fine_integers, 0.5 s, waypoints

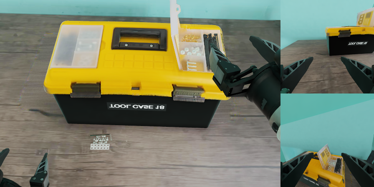R 533 -224 363, 94 34 -5, 34 -94 -10, 82. L 457 186 129, 95 -18 -26, -18 -98 2, 82. Camera 89 -51 784, 64 -1 -77, -2 -100 0
53295,-22362,36293,-20545,-2563,-19260,8240,45723,18597,12899,23884,-2058,18326,8240

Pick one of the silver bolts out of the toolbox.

56910,-16783,37887,-20895,-2109,-18012,8240,45723,18597,12899,23884,-2058,18327,8240
